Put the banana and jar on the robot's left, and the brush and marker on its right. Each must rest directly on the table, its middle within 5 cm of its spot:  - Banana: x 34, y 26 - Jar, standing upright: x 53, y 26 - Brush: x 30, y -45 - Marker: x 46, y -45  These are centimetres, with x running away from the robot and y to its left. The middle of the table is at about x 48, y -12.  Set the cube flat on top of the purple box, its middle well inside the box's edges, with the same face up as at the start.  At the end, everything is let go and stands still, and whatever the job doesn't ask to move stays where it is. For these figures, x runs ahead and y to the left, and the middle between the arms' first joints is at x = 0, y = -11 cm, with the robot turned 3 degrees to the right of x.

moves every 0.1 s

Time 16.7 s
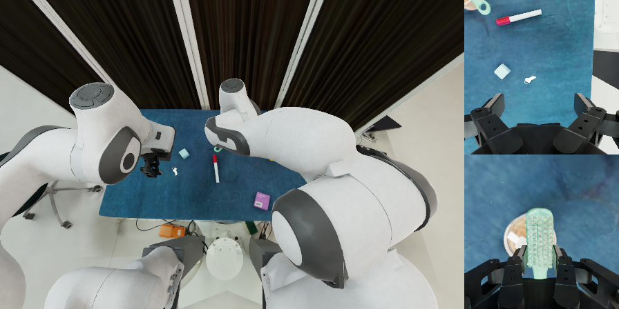C569 R496692346500600499563499423030e535565255 L434647304499600500493500400085e420551190

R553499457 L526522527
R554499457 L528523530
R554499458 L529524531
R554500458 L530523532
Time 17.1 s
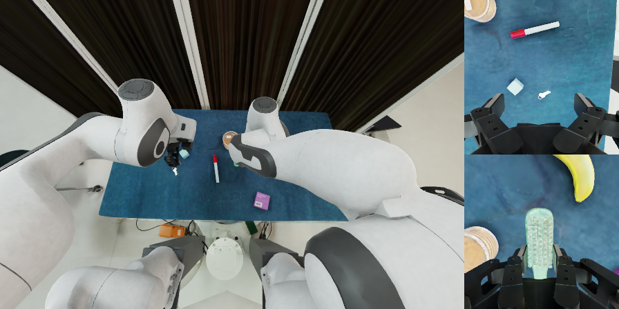C569 R519692329500600499563499423030e541556241 L446657316499600500493500400085e423548208

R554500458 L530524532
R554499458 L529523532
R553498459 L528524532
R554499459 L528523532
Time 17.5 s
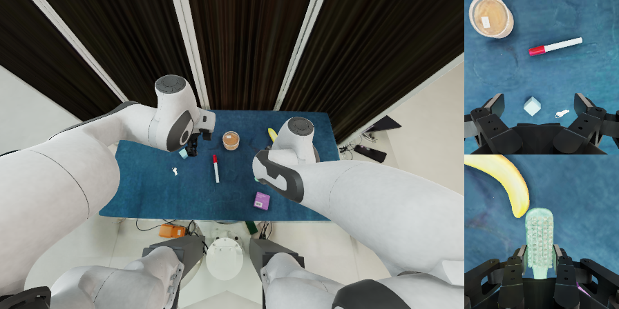C569 R539692313500600499563500423030e544551228 L456666327500600500493500400085e426549226

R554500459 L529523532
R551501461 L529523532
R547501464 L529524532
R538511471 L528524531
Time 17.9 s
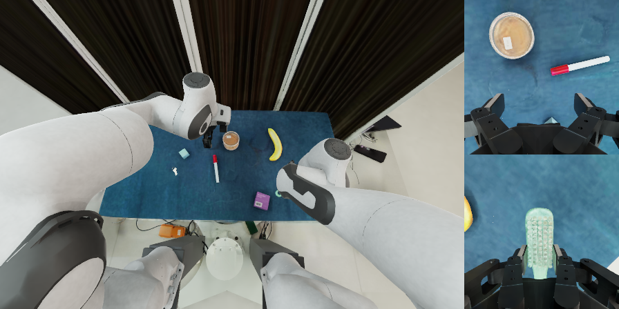C569 R563692296499600499563500423030e547549217 L470678341500600500493500400085e430556246

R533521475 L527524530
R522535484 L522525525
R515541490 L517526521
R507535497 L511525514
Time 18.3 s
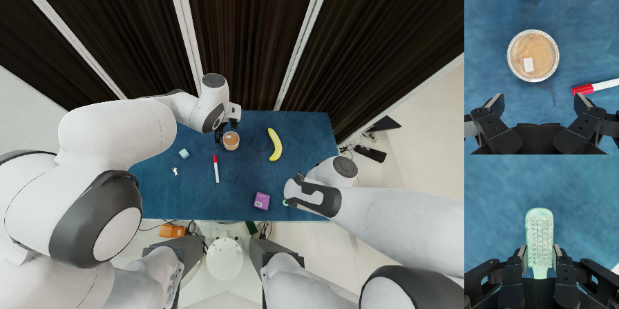C569 R571706289499600499564500423030e551551226 L479689350500600499493499400085e434565260

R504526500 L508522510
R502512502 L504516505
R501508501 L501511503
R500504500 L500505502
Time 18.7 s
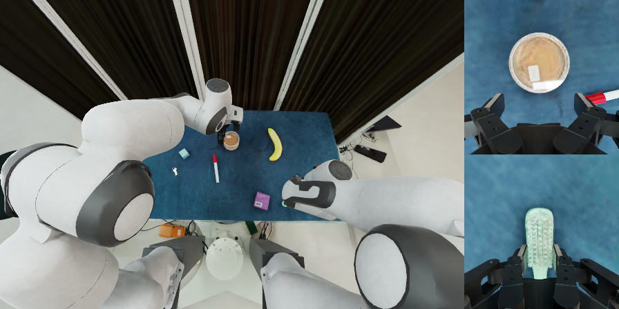C569 R572712289499600499564500423030e554554235 L480696352500600500493499400085e436569264

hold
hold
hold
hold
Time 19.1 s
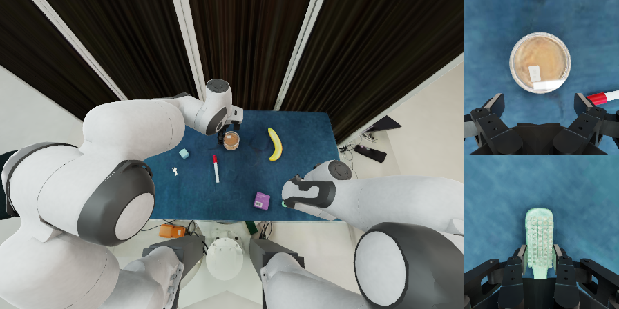C569 R572712289499600500564500423030e554554235 L480696352499600500493500400085e436569264

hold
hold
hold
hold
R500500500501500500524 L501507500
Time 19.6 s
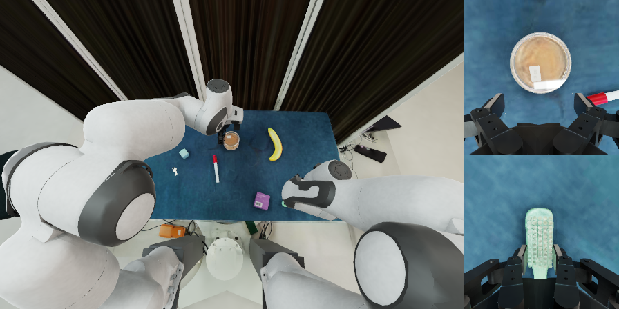C569 R572712289499600500564500423030e554554235 L480696352499600500493500400085e437570265

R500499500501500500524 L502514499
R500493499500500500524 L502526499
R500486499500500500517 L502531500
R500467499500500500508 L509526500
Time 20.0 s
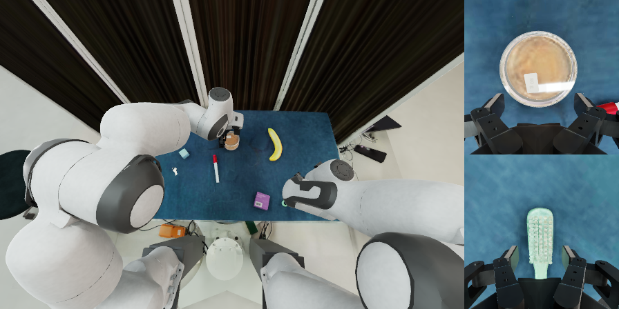C569 R572708289499600501564501423054e553552230 L481706352499600500493500400085e438573268

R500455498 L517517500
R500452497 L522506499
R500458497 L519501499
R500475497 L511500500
